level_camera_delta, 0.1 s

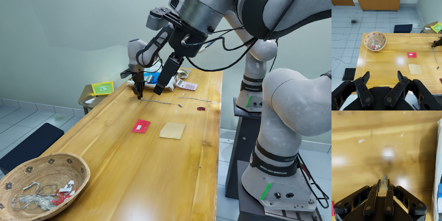R -168 575 1179, 3 100 -1, 35 0 94, 26. L -14 216 506, -45 89 12, 24 -1 97, 89. Camera 603, 0 50 87, 100 0 0

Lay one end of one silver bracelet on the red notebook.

R495509503500500503499
